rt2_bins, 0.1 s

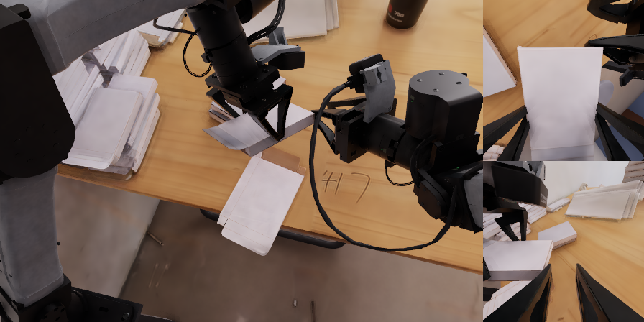R 373 -23 100, 53 76 -38, 73 -64 -25, 36. L 327 74 115, -27 -34 -90, -51 -74 43, 86. Camera 40 -10 558, 43 19 -88, 23 -97 -10

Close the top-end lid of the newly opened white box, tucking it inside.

0 124 120 130 128 128 128 161 128 128 128 128 128 128 39
